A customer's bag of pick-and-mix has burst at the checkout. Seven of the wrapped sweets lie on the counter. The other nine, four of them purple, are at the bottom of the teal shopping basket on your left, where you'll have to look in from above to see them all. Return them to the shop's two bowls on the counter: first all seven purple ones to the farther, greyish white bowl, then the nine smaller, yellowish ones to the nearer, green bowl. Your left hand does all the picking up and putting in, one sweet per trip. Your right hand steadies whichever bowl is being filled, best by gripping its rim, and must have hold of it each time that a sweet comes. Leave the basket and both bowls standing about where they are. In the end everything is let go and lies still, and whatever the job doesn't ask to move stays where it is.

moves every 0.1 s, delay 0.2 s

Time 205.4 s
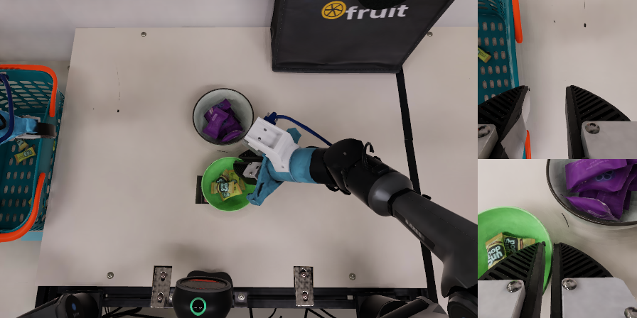C574 R498668299436574522550517585007 L402652310523593527597475501032

L445556521485467504500
L454563523486468505500
L465566522488471507500
L474567521489473508500
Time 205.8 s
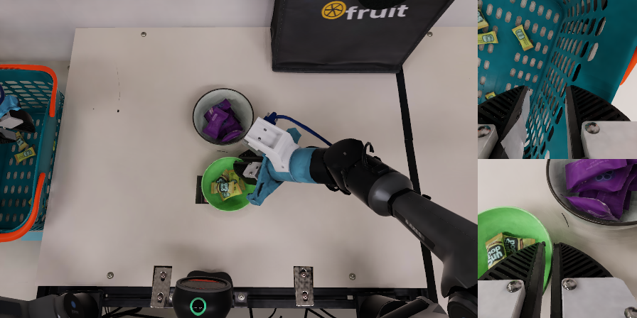C574 R498668299436574522550517585007 L383669316514598515589481540032

L483557519491478508500
L487548517494482508500
L489532514497487507500
L490521513499491506500
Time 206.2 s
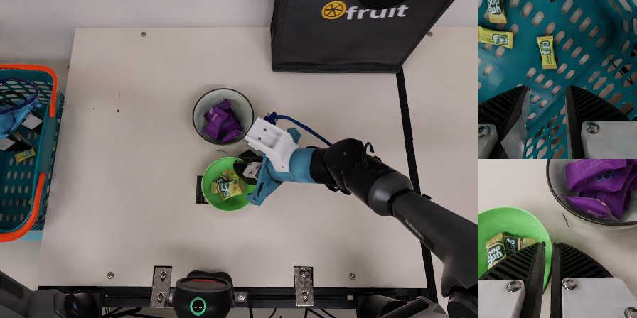C574 R498668299436574522550517585007 L377693320506600502575494566032

L491508510500495504500
L492500508501497504500
L493496506501499503500
L493495506501499503500
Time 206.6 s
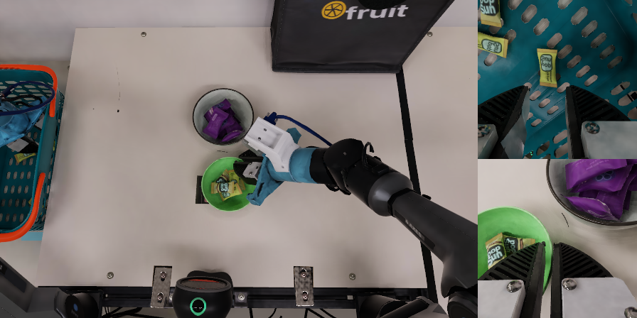C574 R498668299436574522550517585007 L376702322503600498569499573032

L494495506502500503500
L494496504
L496496503
L497496503
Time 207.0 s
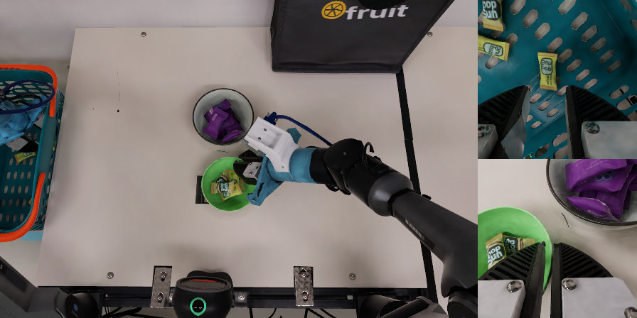C574 R498668299436574522550517585007 L376701323502600499568500573032

L498497502
L499497502
L499497502
L499497502
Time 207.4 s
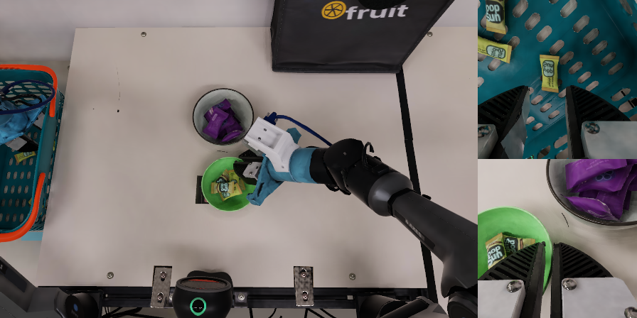C574 R498668299436574522550517585007 L375701323500600499568501573032

L500498501
hold
hold
hold
